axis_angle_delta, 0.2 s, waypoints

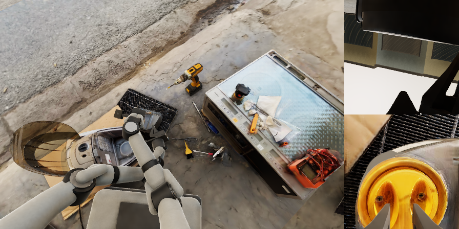R 542 111 135, 25 27 -93, 96 -18 20, 16. L 502 11 160, 89 37 -25, -41 91 -11, 0. Camera 254 -174 935, 38 11 -92, 8 -99 -9

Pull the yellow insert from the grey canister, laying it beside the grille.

right position: 0.2 0.0 -0.2; rotation: -0.29 -0.66 0.69 0.7; gripper: 1.7
left position: 0.2 0.0 0.0; rotation: 0.24 -0.32 0.92 0.4
